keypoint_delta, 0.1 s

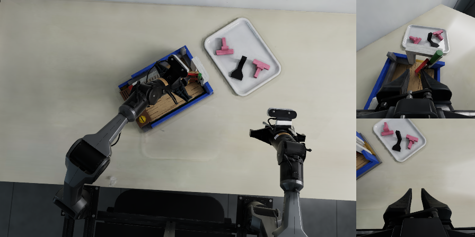R 303 1159 132, 3 92 39, 100 1 -9, 24. L 21 1203 319, 53 72 45, 65 -1 -76, 29. Camera 1315, 0 99 14, 100 0 0

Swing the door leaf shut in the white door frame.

R500500500495500501504500500 L509500508494507500485507503
